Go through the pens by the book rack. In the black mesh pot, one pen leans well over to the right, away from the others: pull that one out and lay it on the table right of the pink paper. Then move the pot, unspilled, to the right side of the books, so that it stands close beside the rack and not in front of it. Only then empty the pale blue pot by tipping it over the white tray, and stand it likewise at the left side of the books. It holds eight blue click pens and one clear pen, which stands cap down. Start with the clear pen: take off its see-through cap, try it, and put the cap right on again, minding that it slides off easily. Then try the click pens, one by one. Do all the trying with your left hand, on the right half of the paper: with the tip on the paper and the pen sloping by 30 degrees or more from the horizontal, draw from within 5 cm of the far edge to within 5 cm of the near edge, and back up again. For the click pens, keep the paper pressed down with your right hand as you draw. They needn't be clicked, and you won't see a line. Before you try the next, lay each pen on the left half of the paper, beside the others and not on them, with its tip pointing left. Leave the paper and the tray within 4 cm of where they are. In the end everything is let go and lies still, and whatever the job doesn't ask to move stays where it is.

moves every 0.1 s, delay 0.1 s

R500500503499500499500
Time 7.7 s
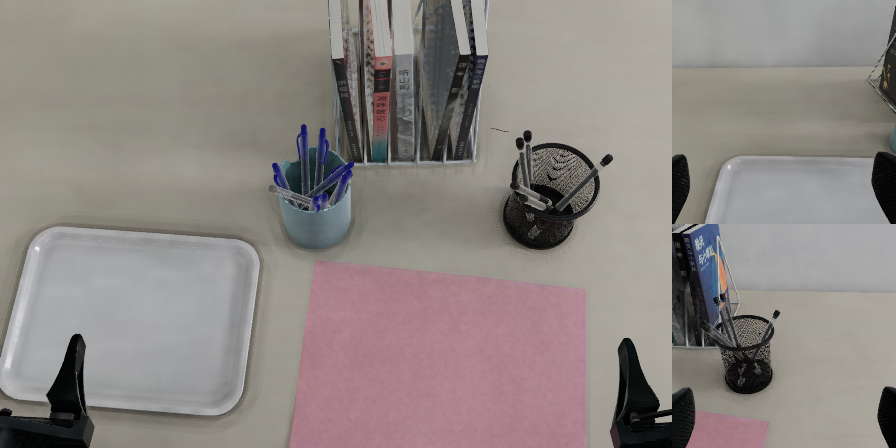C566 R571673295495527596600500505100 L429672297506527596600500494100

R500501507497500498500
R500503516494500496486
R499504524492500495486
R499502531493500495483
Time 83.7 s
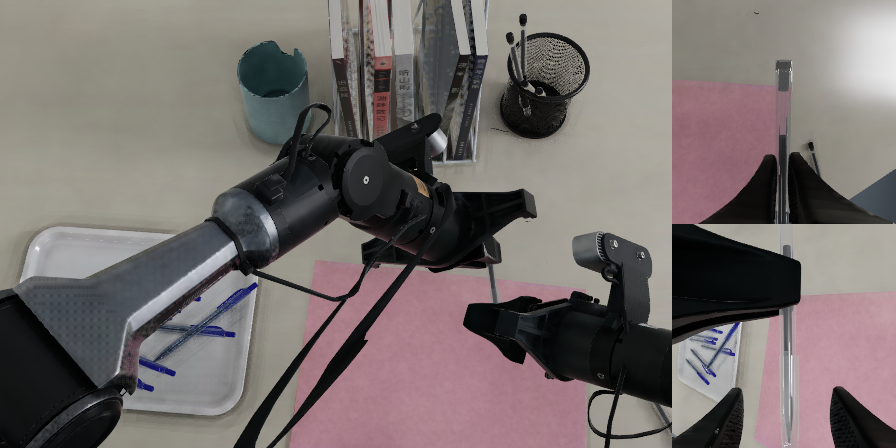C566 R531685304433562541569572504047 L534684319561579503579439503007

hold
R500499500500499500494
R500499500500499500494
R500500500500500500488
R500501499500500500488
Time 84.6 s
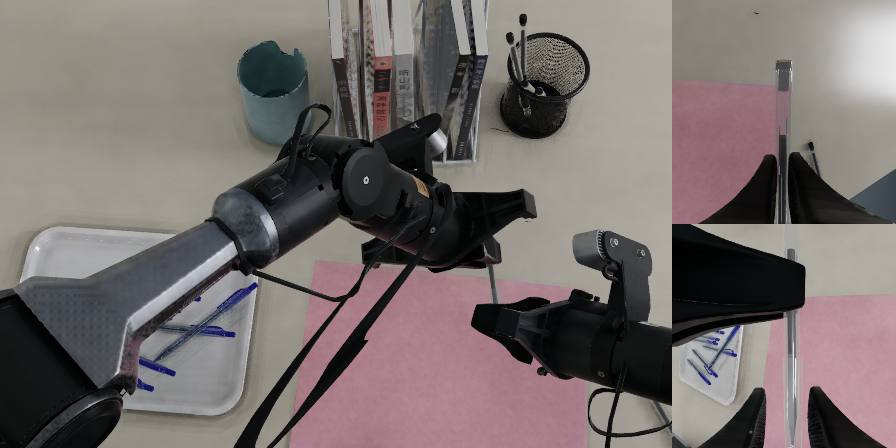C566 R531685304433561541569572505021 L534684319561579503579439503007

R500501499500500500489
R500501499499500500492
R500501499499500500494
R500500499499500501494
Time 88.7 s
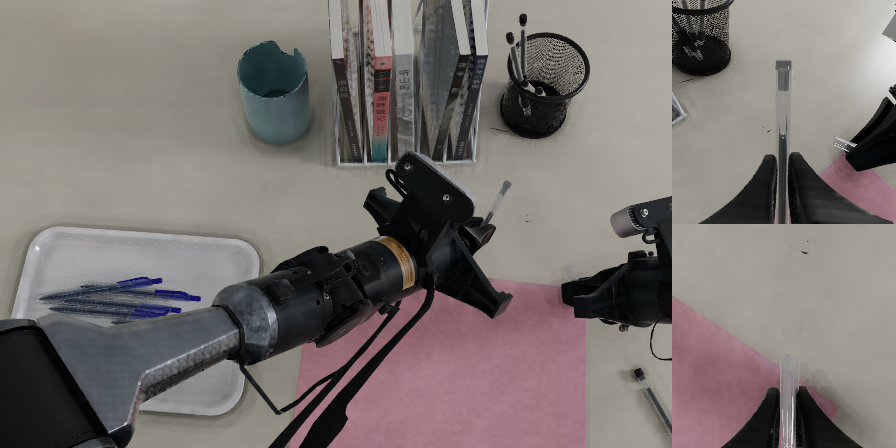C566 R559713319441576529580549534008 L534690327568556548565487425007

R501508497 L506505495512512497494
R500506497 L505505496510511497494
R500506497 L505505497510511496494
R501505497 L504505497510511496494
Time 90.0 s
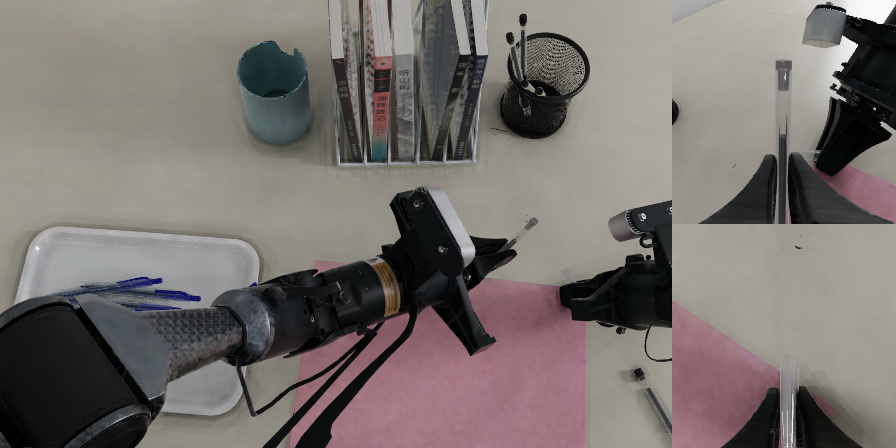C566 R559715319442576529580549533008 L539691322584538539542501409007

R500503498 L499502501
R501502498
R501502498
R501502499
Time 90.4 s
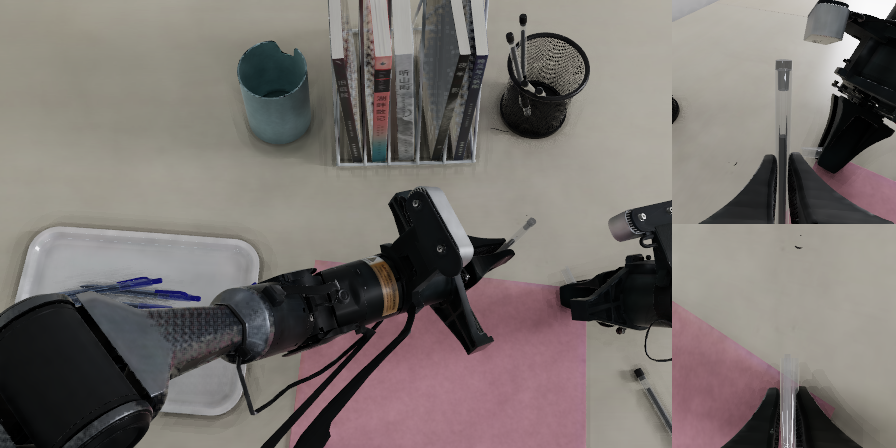C566 R559715319442576529580549533008 L538692323584539539541501409007

R500502499
R501502499
R501502499
R500502499
R500502499
R501502499
R501502499
R500502499 L500505500
R500503499 L500510500
R500504499 L500517500
R500504498 L500522501
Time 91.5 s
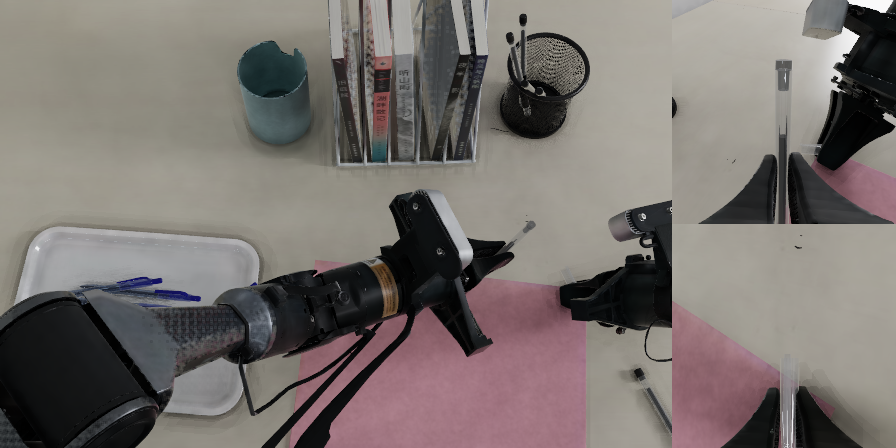C566 R559715319442576529580549533008 L539694323584539538540502409007

R500504498 L500520501
R500504499 L500516501
R500503499 L500508501
R500503499 L500507500
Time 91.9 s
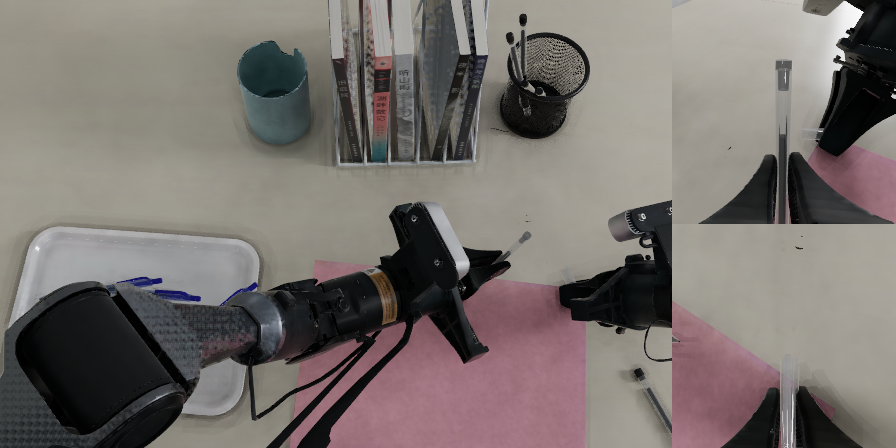C566 R559715319441575530580549533008 L539699323585538538540502408007

R500503499 L500507490499501500494
R500503499 L501505482499503501494
R500504499 L502506469499505501494
R500504499 L503507457498507502494
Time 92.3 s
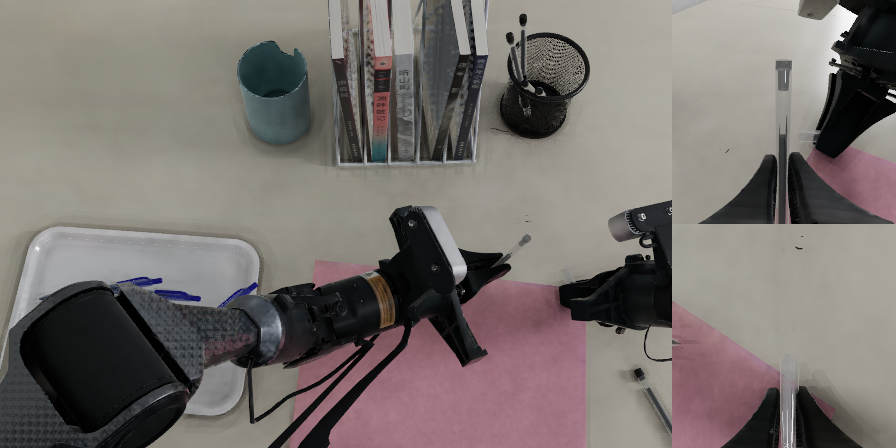C566 R558715319441575530580550533008 L539699321586536537539502408007

R500503499 L503507460498507502494
R500503498 L501507459498507502494
R500504498 L499507457498507502494
R500504498 L499507460498507503494
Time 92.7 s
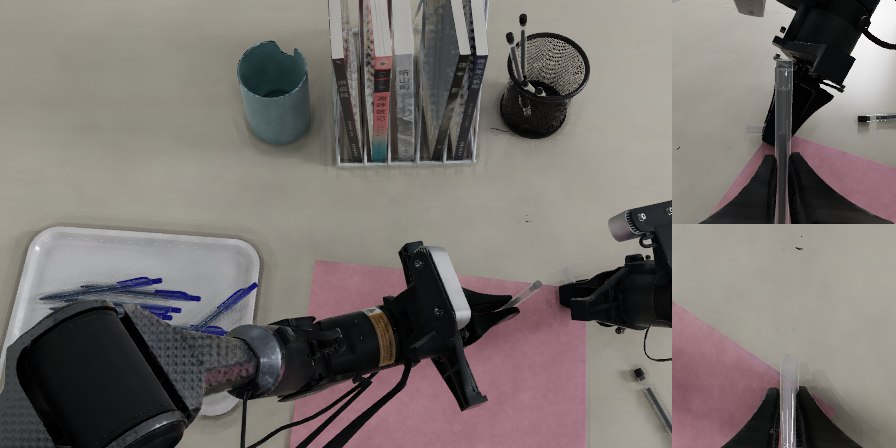C566 R558715319441575530580550533008 L540699309589535530531502405007

R500503499 L498507458498507503494
R500503499 L496507456498508503494
R500503499 L496507461499507503494
R500503498 L494507459499507503494
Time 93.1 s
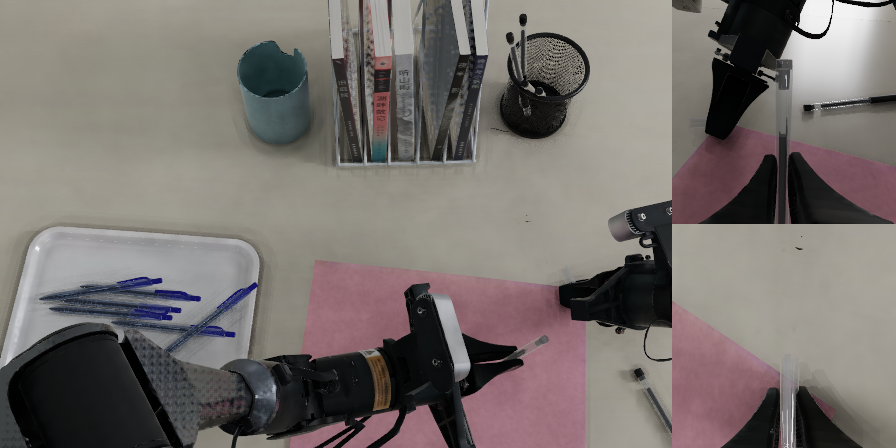C566 R558715319441575530580550533008 L540699296591536522523502403007

R500503498 L492507457499508503494
R500503498 L492507462499507502494
R500503498 L493507467499506502494
R500503499 L493507470499506503494
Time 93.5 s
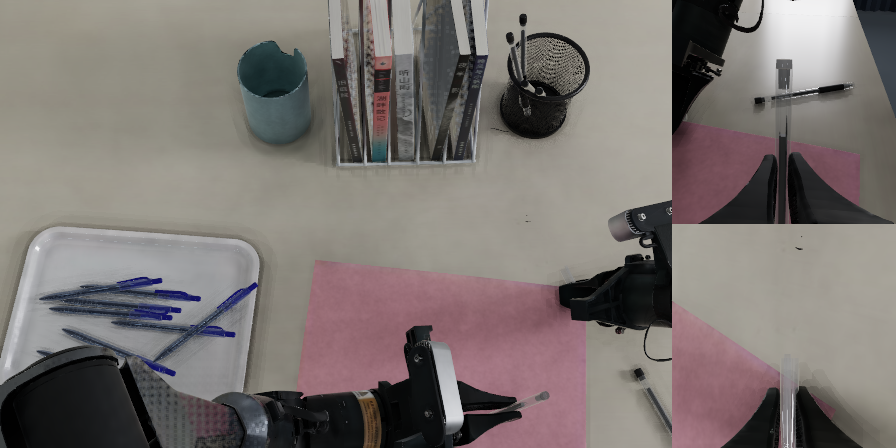C566 R558715319441575530580550533008 L538699284593535514514502401007

R500503499 L496508490498501503494
R500503499 L499509510498497504494
R500503498 L502509528498493504494
R500503498 L504508539498491504494
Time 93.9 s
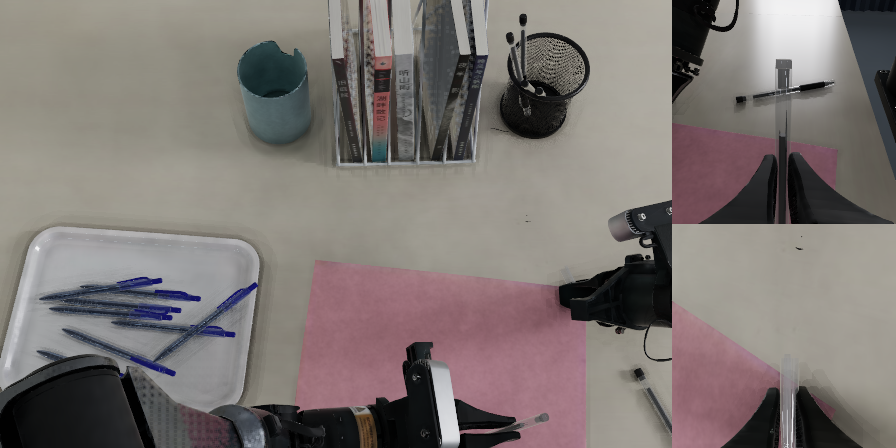C566 R558715319441575530580550533008 L538699282593535512513502401007

R500503498 L502509536499492504494
R500503499 L501509537499492503494
R500503499 L501508539499492503494
R500503499 L500508536498492503494
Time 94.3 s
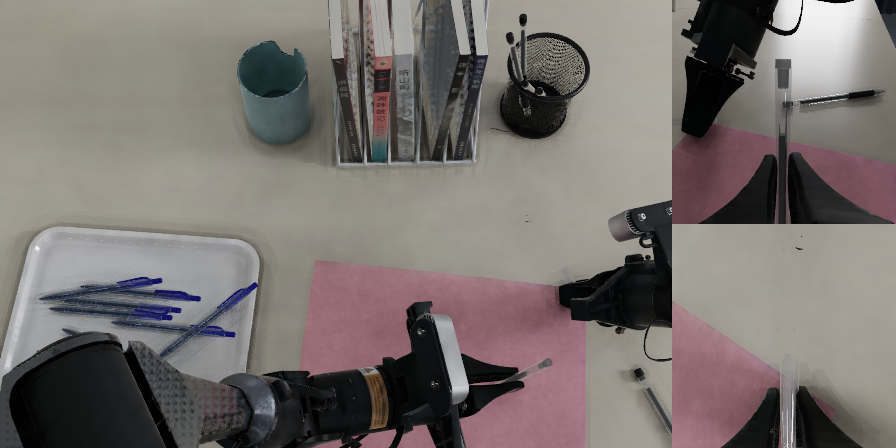C566 R558715319441575530580550533008 L540699294591535521521502402007

R500503498 L498508538498491504494
R500503498 L497508540498491504494
R500503499 L497508535498492503494
R501503499 L496508538498492503494
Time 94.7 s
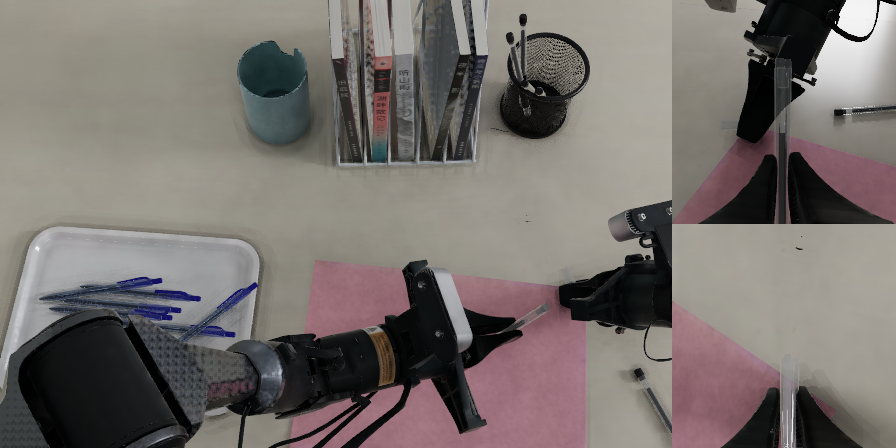C566 R558715319441575530580550533008 L540700307589535529530502405007

R500503499 L495507539498492503494
R500503498 L495507534498493503494
R500504498 L494505529498493503494
R500503498 L495504525498494503494
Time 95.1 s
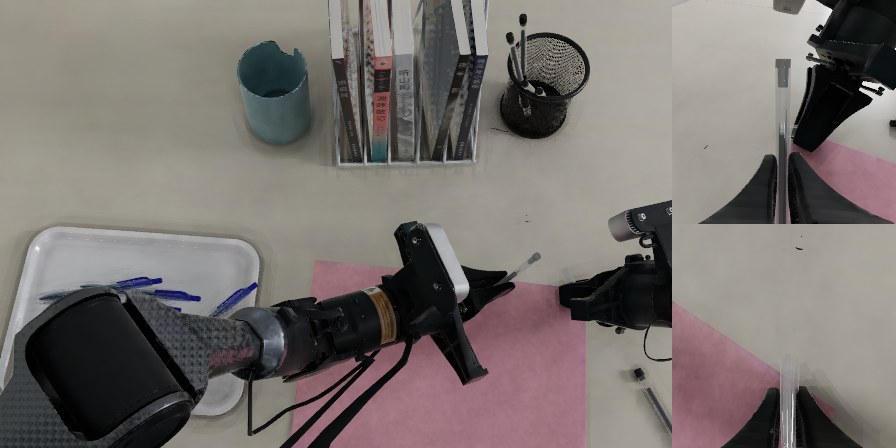C566 R558715319441575530580550533008 L539700318586536535537502407007

R500503499 L496504517499496503494
R500503499 L497497510499497502494
R500503499 L499492504
R500503498 L500489503
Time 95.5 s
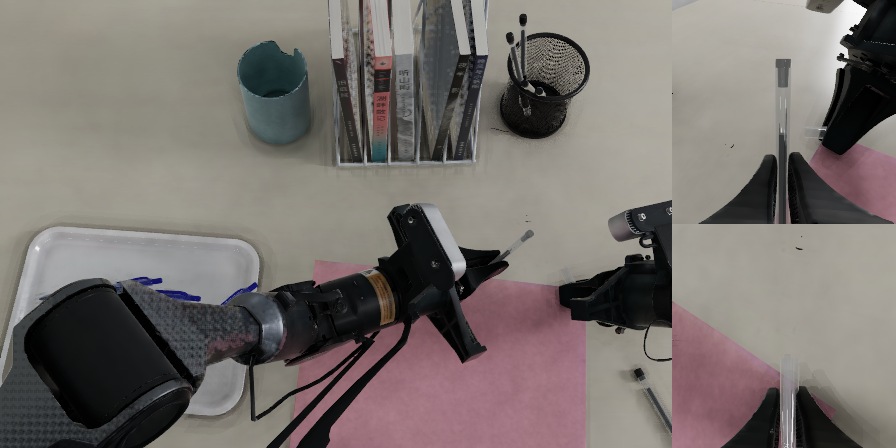C566 R558715319441575530580550533008 L538700323584537539541502409007

R500504498 L500486502
R500503498 L501484503
R500503498 L501484503
R500503499 L501485503
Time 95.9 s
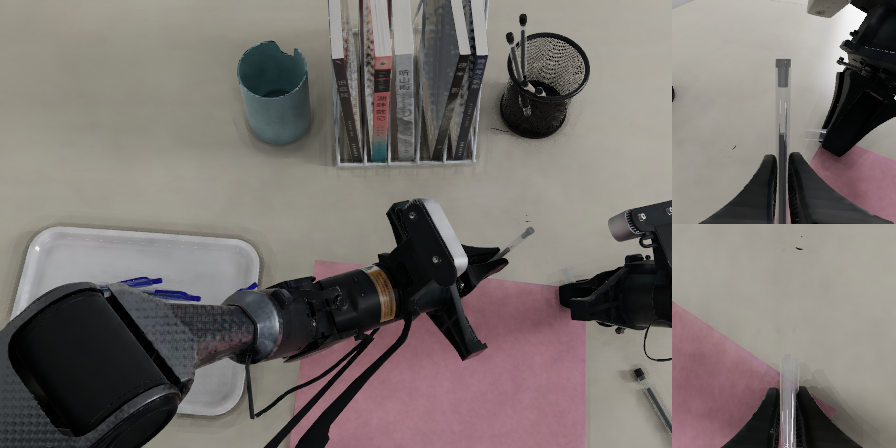C566 R558715319441575530580550533008 L538698323584539538541502409007

R500503499 L501485502
R500503499 L501486502
R500503498 L501488503
R500503498 L501491503
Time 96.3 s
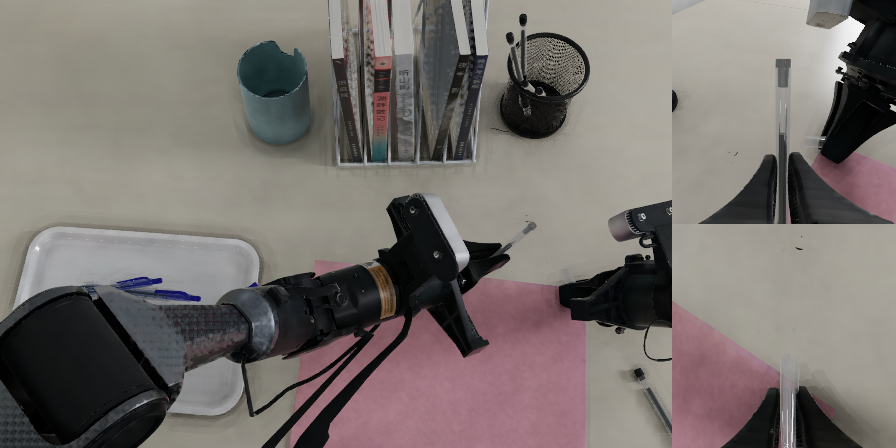C566 R558715319441575530580550533008 L538696323584539538541502409007

R500503498 L501492503
R500503499 L501493502
R500503499 L501493502
R500503499 L501492502
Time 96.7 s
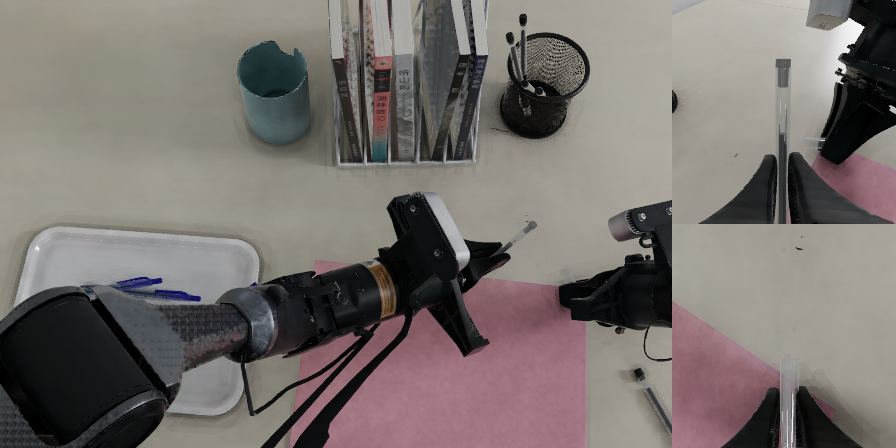C566 R558715319441575530580550533008 L538695323584539538541502409007

R500503498 L501494502
R500503498 L501496501
R500503499
R500503499
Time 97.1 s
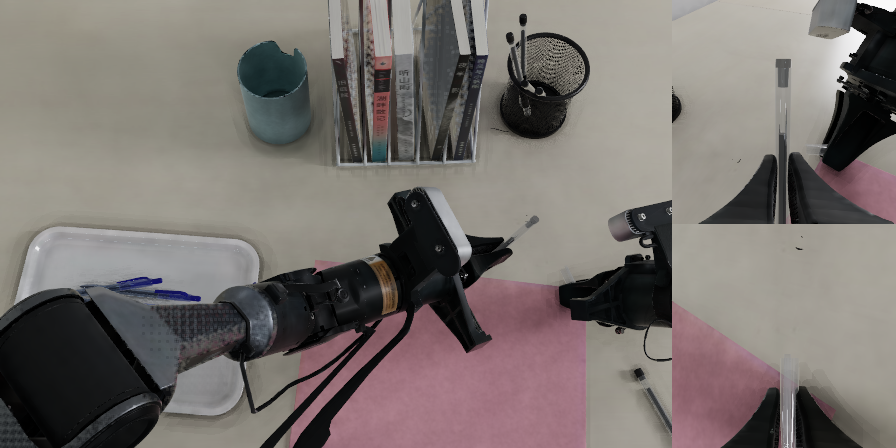C566 R558715319441575530580550533008 L538693324584538539542502409007

R500503499
R500503498
R500504498
R502498498 L500499502498498500494
R505493497 L499498503496496501494
R509482496 L498497506492491502494
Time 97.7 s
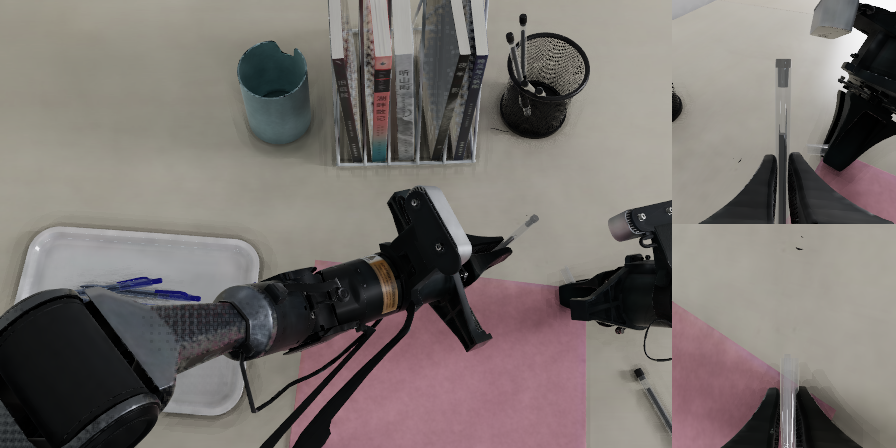C566 R558715319441575530580550533008 L538693324583539539542502409007

R512472493 L497496509489486503494
R512467496 L497495509485484504494
R508464499 L497496508483483504494
R498467499502502503500 L496496508482483503494
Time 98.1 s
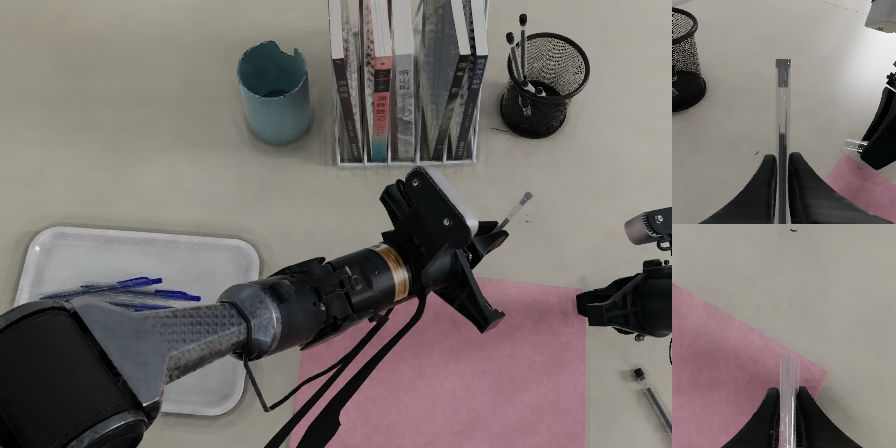C566 R562711315443578526582549530008 L537691328575547546556493417007

R489469499502505504500 L496497507481484502494
R478467494501508507500 L496498506482485501494
R470466489500510509500 L497499505483487500494
R469466489500510509500 L497499503486490500494
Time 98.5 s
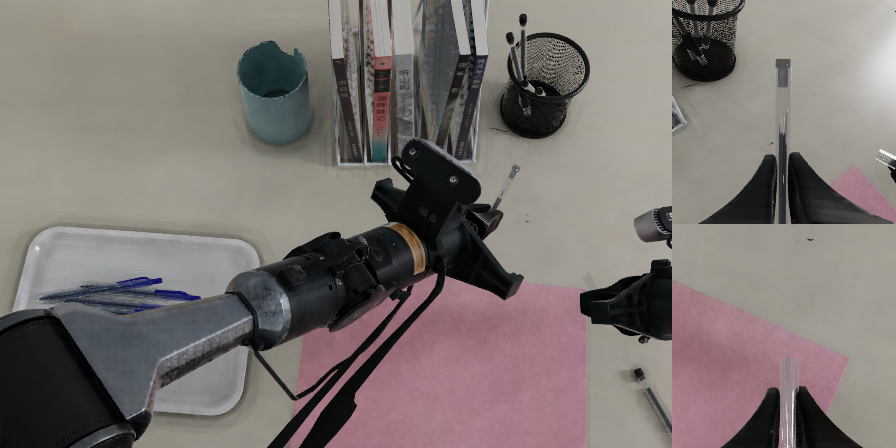C566 R560704313444577529582551524008 L536690331565558549571479432007

R468465490500510510500 L498500503487491500494
R466464489501510511500 L497500504486491500494
R466464488501510511500 L497501505486491499494
R465464488501509512500 L497502505485491499494
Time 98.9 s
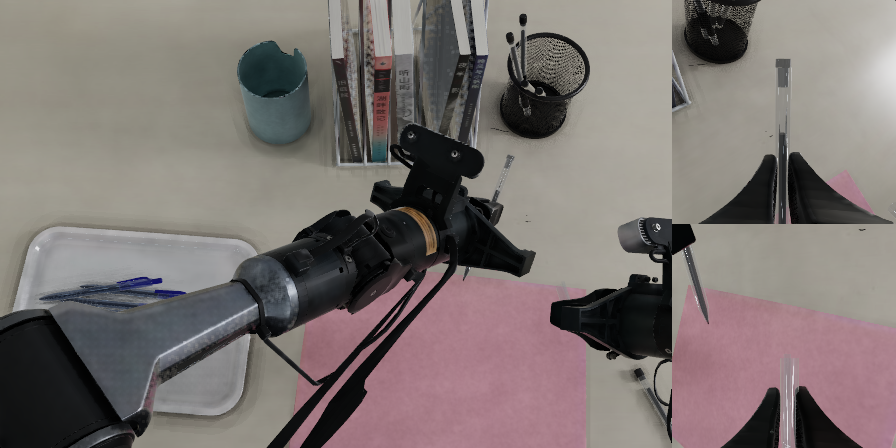C566 R550696308441573534580558514008 L536688332560565547577470443007

R465464488501508513500 L496503506484491499494
R468467490501507513500 L496505505485492499494
R469473494501506512500 L495505505483491499494
R469479498501505510500 L495505506480490498494
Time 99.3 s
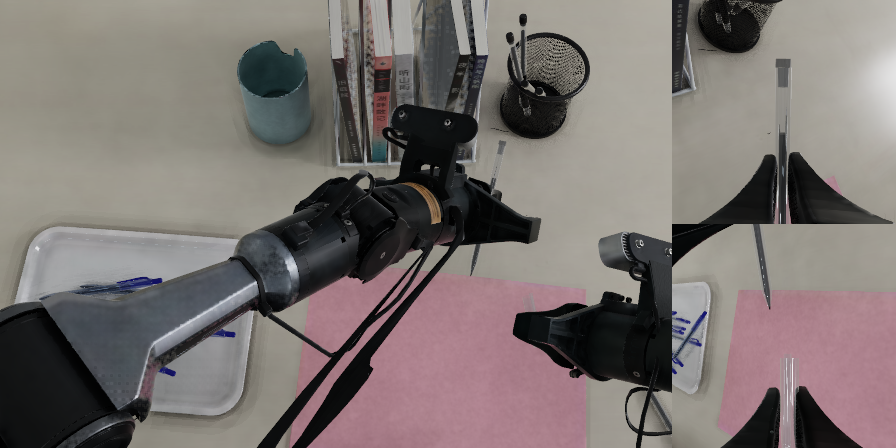C566 R539688303436567538574567506008 L535686334557570542581460457007

R476486503502503507500 L495504507478490497494
R484491506503502505500 L495504507477491497494
R491491507503501504500 L496504506476492496494
R494491505503500503500 L496504505476493496494
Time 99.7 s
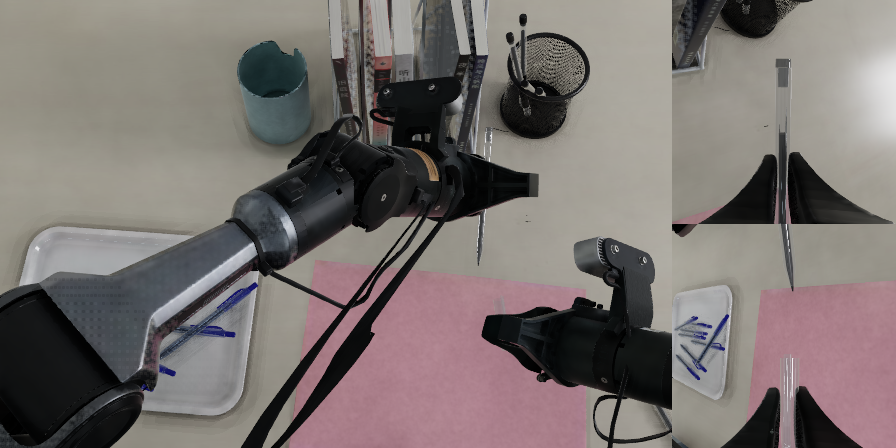C566 R533687302434565539571570503008 L534685337556576533583450474007

R495490504503499503500 L496504503476494495494
R495489503503499503500 L497504501477495495494
R496489503503499502500 L499505494483497496494
R496489503503499502500 L500506490489498498494
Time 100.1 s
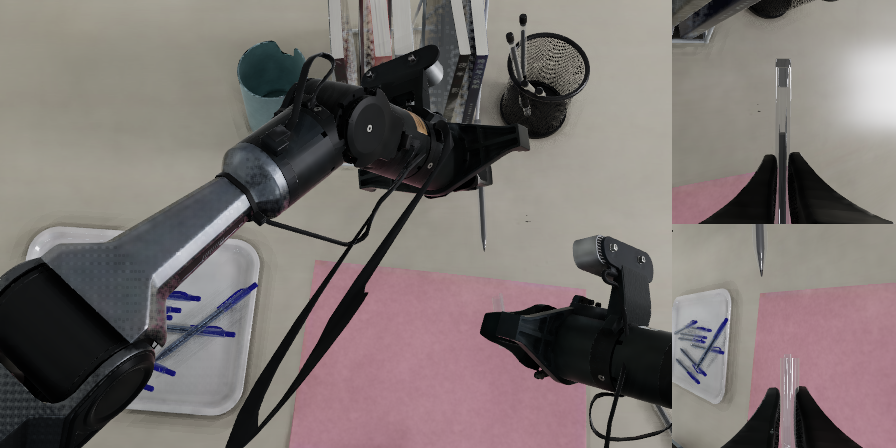C566 R533688303435564540571571501008 L533683339559579517581441496007

R496490503503499502500 L501506488493499499494
R497490503503499502500 L501506488495500500494
R497492502502499502500 L501505489496501500494
R498495501 L501503488
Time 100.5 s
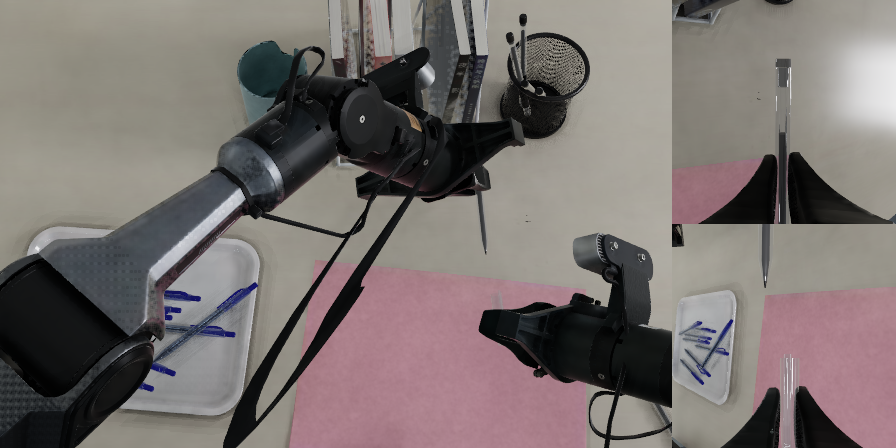C566 R532687303434563540570571502008 L532684338560579514580439502007

R499497500 L502503486
L502503486
L503503490
L503502494
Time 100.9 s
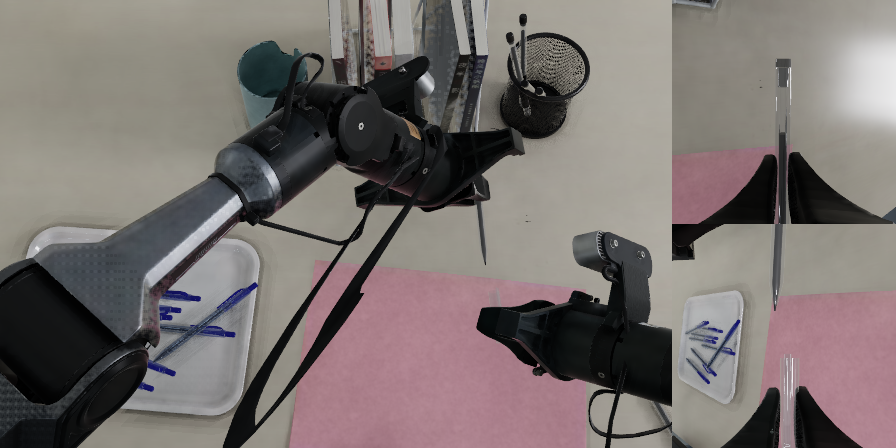C566 R531685304433562541569572504008 L532684335560579512580440503007

L502502496
L502502496
L502502496
L502503496
L502502498
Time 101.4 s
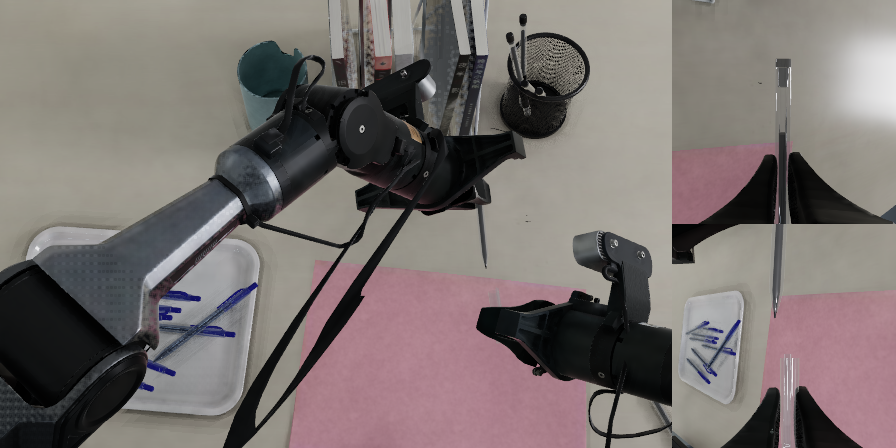C566 R531685304433562541569572504008 L532684334560580511580440503007

L501501499
hold
hold
hold
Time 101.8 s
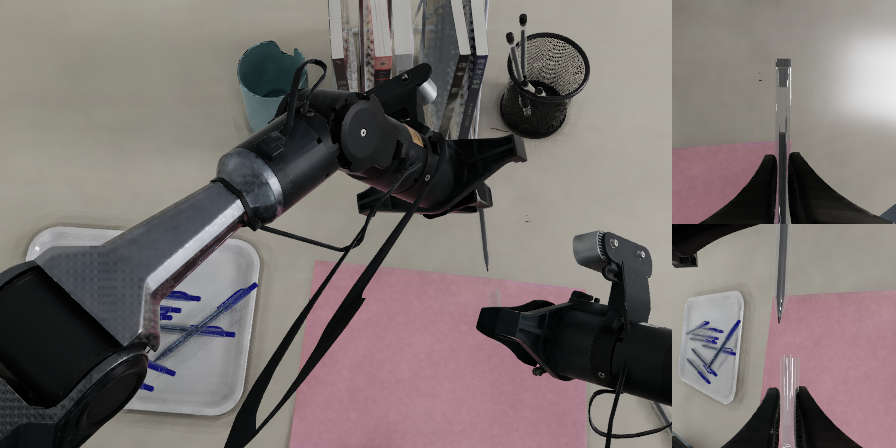C566 R531685304433562541569572504008 L533684333560579511580440504007

hold
L500500499501499500494
L500500498502498500494
L500500496503497500494
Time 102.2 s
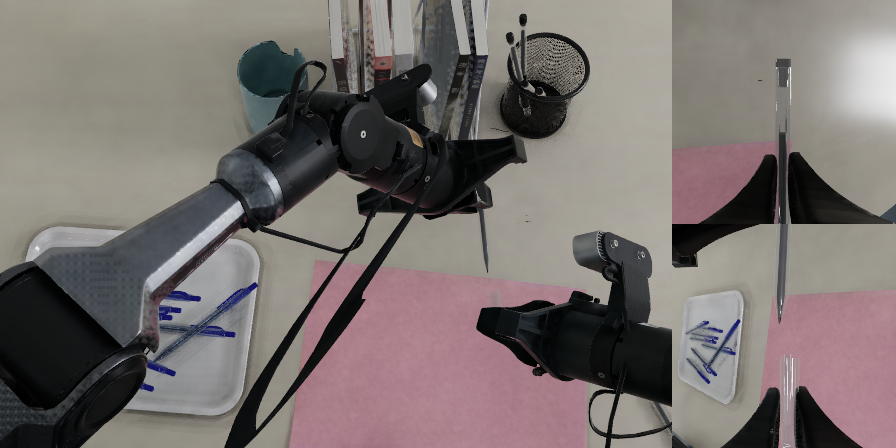C566 R531685304433562540569572504008 L533684333560579512579439503007

L500500495503496501494
L499500496503496501494
L499501497503497501494
L498501499502498501494
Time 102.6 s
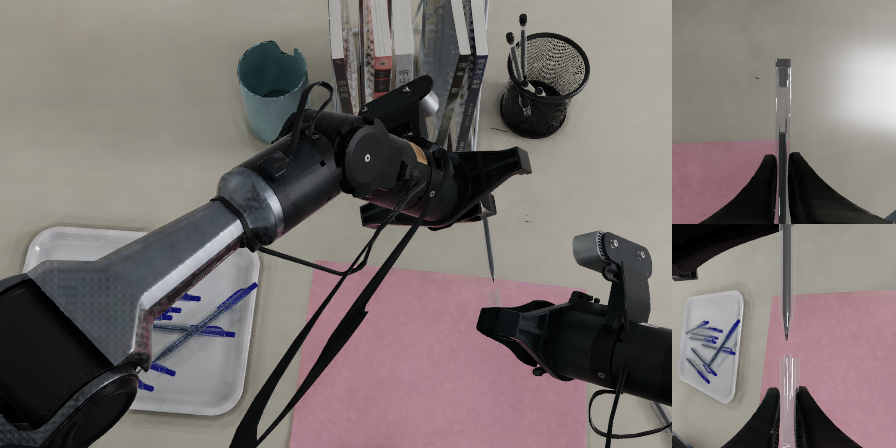C566 R531685303433562540569572504008 L533684331560579516579439504007

L498501501
L498501502
L498501502
L498501502
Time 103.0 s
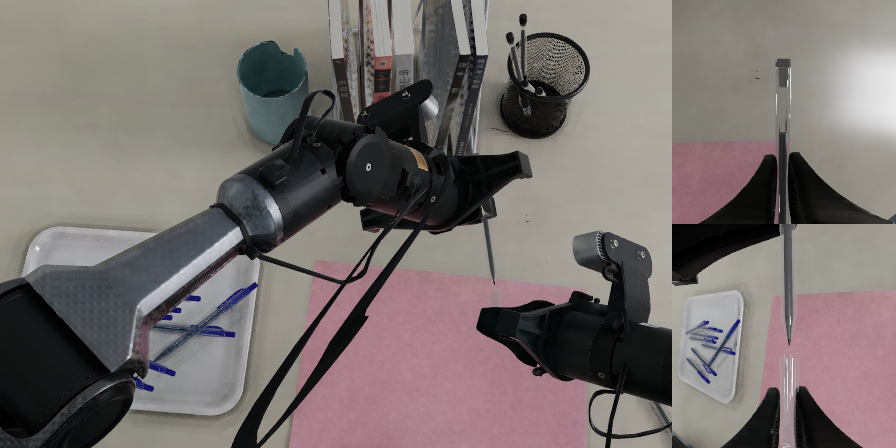C566 R531685303433562540569572504008 L533684330559579517579439504007

L498501501
L499500501
hold
hold
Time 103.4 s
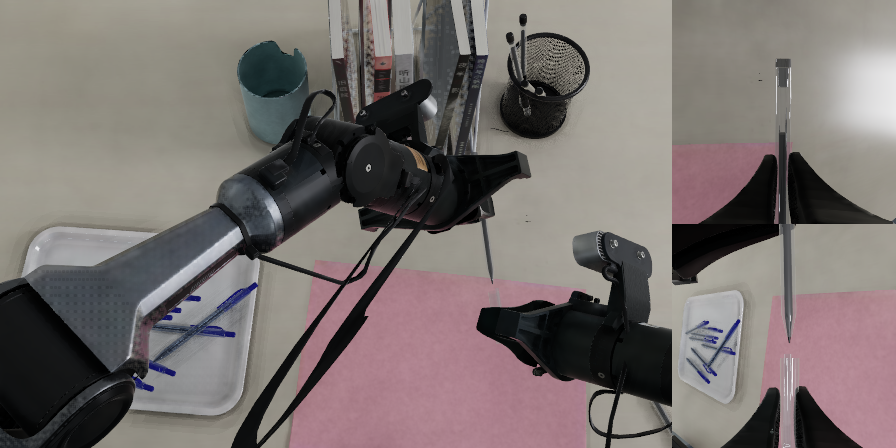C566 R531685303433562540569572504008 L533684331559579518580440504007

hold
L500500499
L500499498
L500500495
L500500492
L501501493
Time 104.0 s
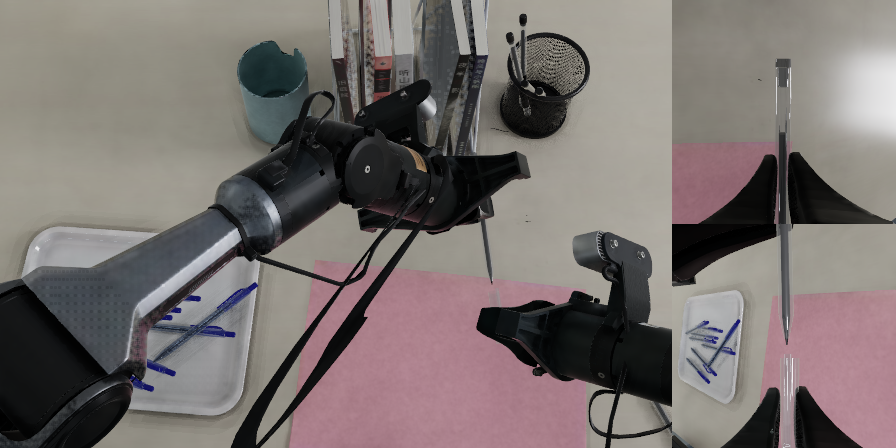C566 R531685303433562540569572504008 L533684330559579518580440504007

L501501493
L501501493
L500501493
L501500494
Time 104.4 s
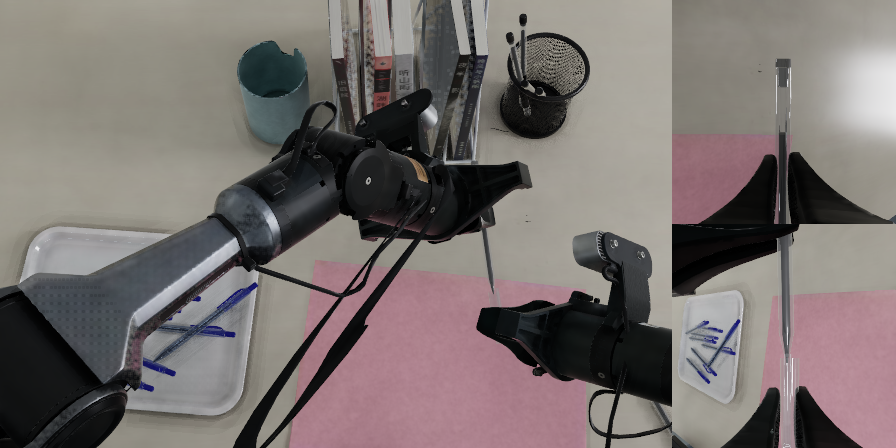C566 R531685303433562540569572504008 L533684328559579518580440504007

L501500495
L501500496
L500500497
hold
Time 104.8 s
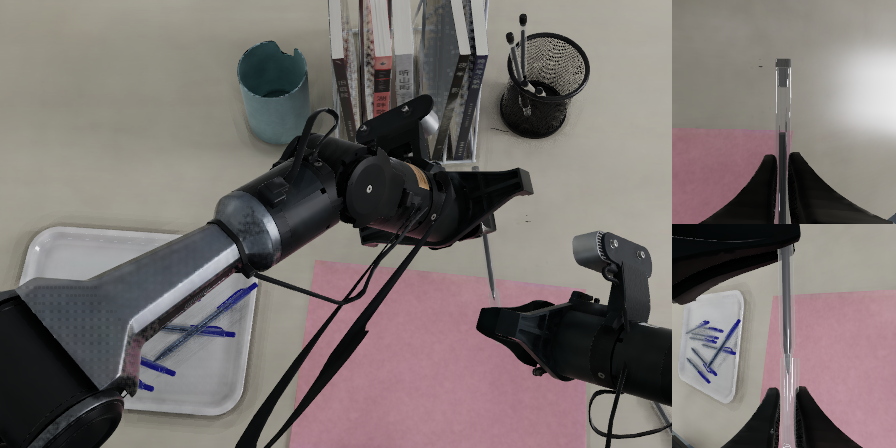C566 R531685303433562540569572504008 L533684327559579518580440504007

hold
hold
L501501496
L501501493
L502501487
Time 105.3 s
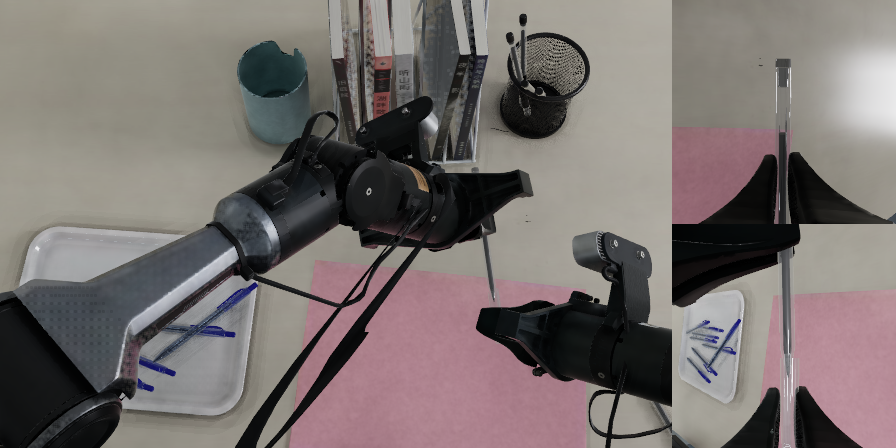C566 R531685303433562540569572504008 L533684326559579518580440504007

L502500482
L502500480
L502500481
L501500487
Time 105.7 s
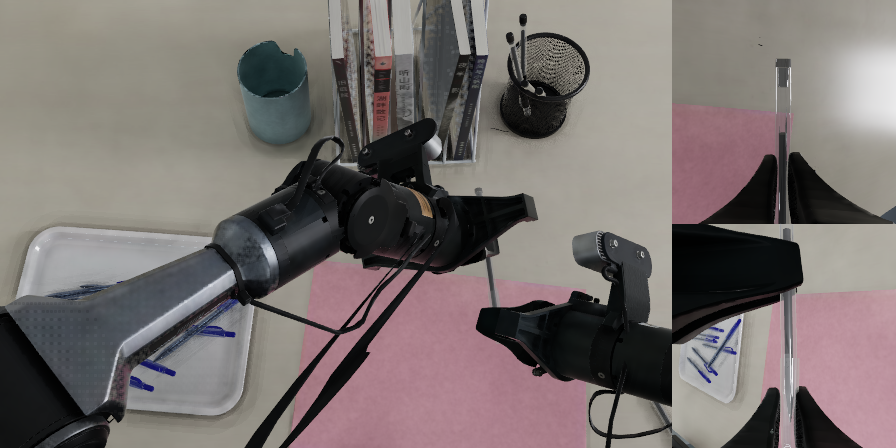C566 R531685303433562540569572504008 L533684320559579518580440504007

L501500489
L501500491
L501500491
L502500491
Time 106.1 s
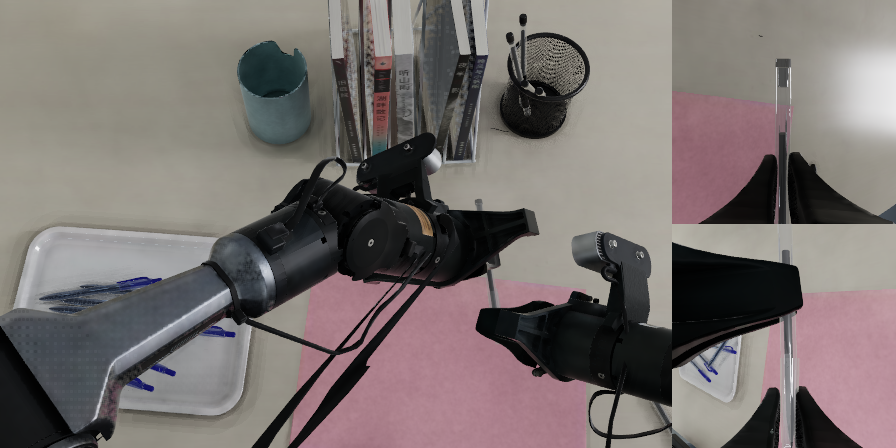C566 R531685303432562540569572504008 L533684318559579519580440504007

L503500491
R501501502 L502501492
L502501493
L502501495
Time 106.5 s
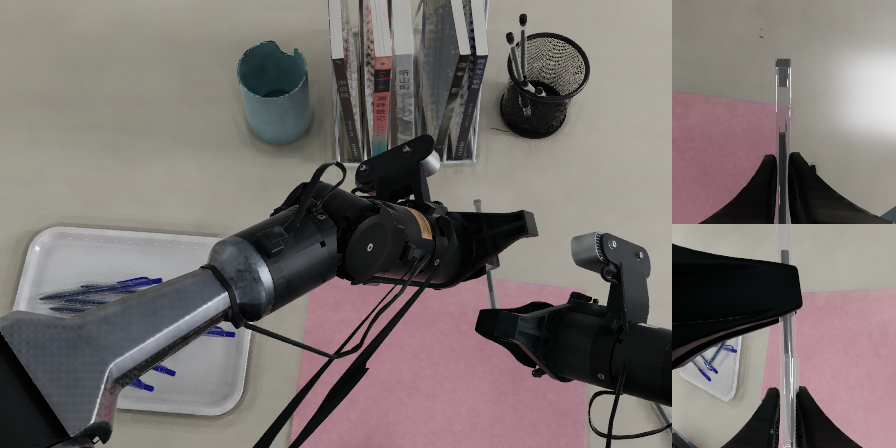C566 R531685303432562540569572505008 L533684318559579520580440504007

L502502498498501500494
L502502500
L502502501
L502502500
L501502499
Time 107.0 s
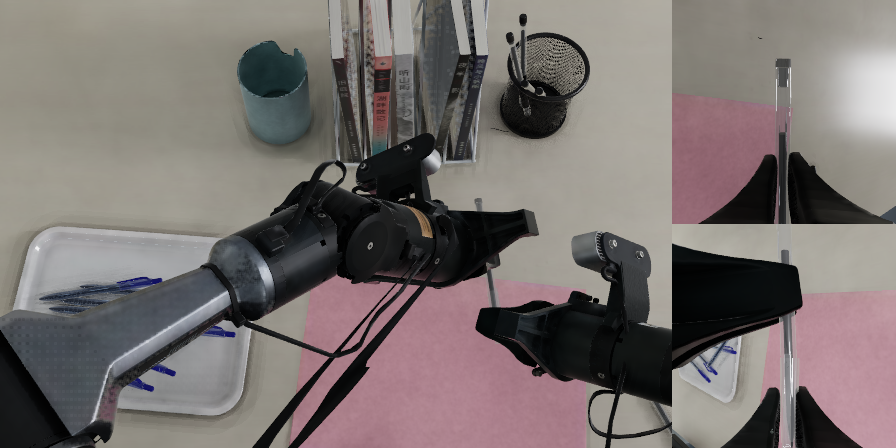C566 R531685303433562540569572505008 L533684318559578520580439503007

L501502499
L501502499
hold
hold
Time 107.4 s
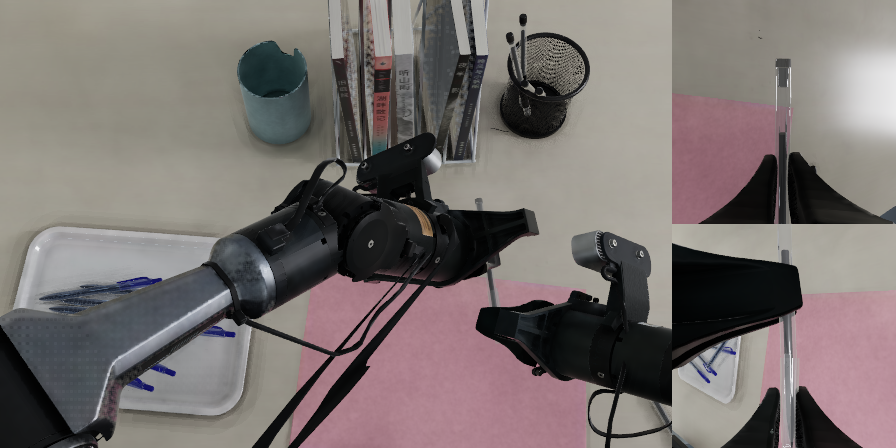C566 R531685304433562540569572504008 L533684318559579520580440504007

hold
hold
hold
hold
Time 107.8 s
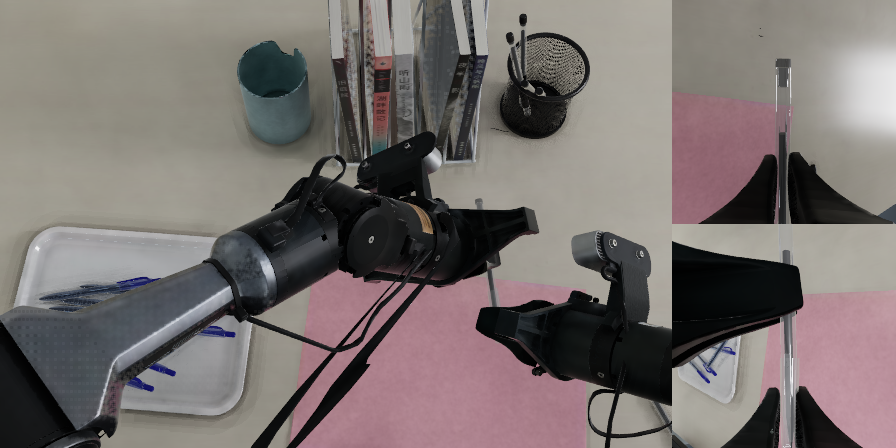C566 R531685304433562540569572504008 L533684318559579519580440504007

R500500500500500500532
R500500499500500500532
R499499499500500500520
hold
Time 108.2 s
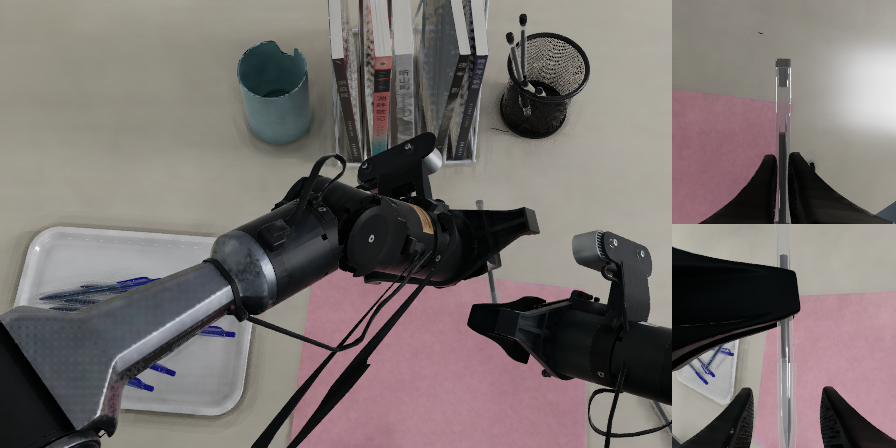C566 R532685304433562541569572504038 L533684318559579518579440505007

R499499499
R499499498
R499499498
R499499499 L498500507
R499499499 L496500512
R500500499 L492501522500501501494
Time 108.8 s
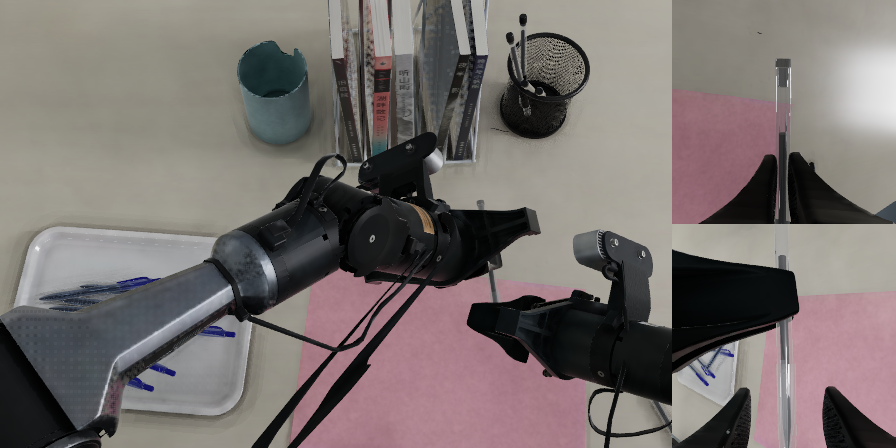C566 R532685304433562541569572503039 L534684318559579518579439504007

R501500499 L488504529499502502494
R512500499 L483509522499508504494
R523500499 L480514511499514506494
R531504500501495498500 L479518499499520508494
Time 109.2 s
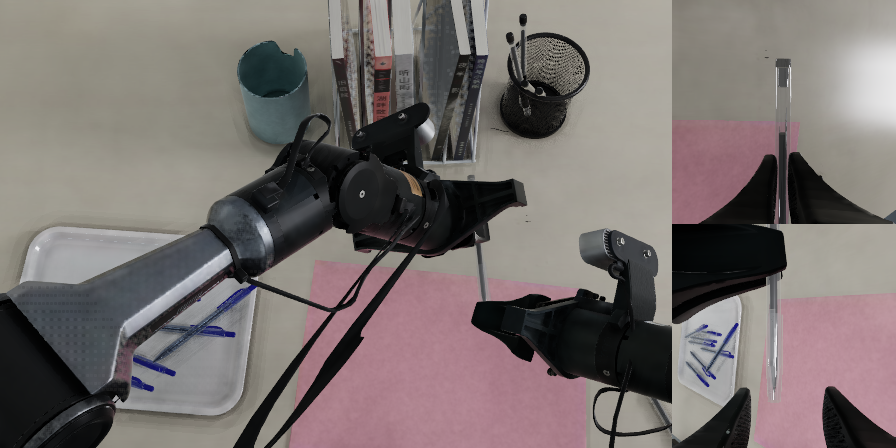C566 R534685304433562541569572503039 L531685325558580515581441500007

R534507500501492497500 L479520493499522509494
R529512505502486495494 L479520490500523509494
R524515509503481493494 L479519490500523509494
R520517511504478492490 L480518491501524509494
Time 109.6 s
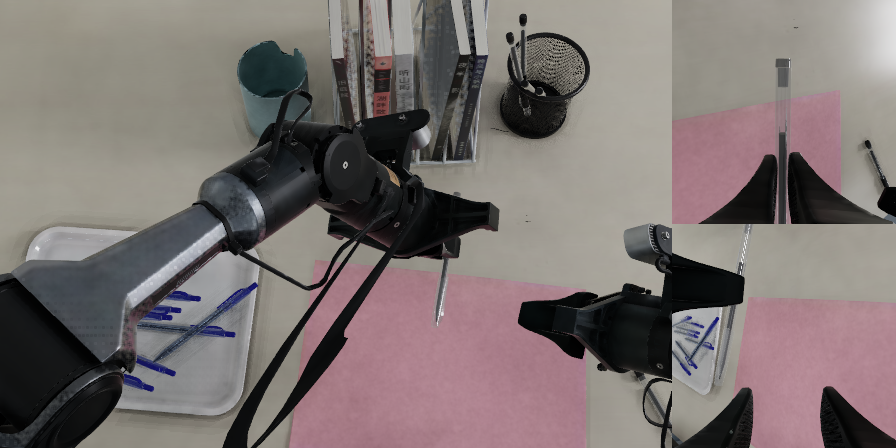C566 R543687305433563538571570508037 L525691323553585503584448482007

R518518512505477493493 L480518492502524510494
R517518511505477494491 L479518494503524510494
R517518511506477495494 L479517495504524510494
R516517510507477495491 L481516496504524509494
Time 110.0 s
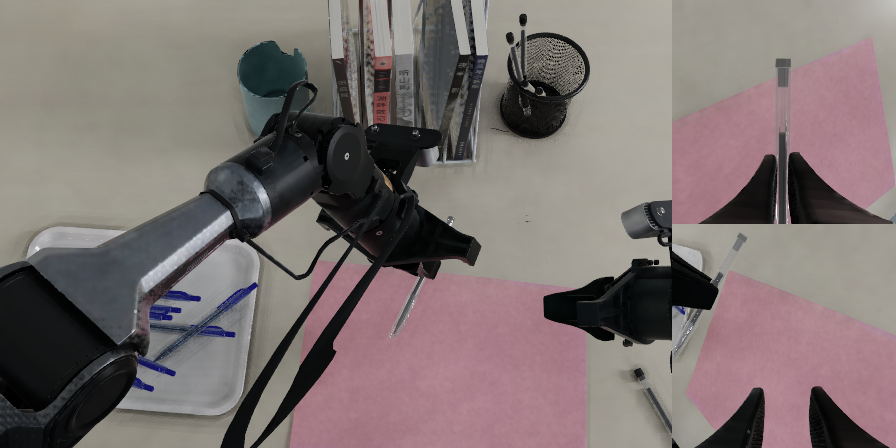C566 R550693310430568522571563531024 L519697320543590490579457456007

R516517510507477496494 L483515496504524509494
R515516509507477497491 L484514497505524508494
R515516509508477497494 L485513498506524508494
R514515508508477497494 L486512499507524508494
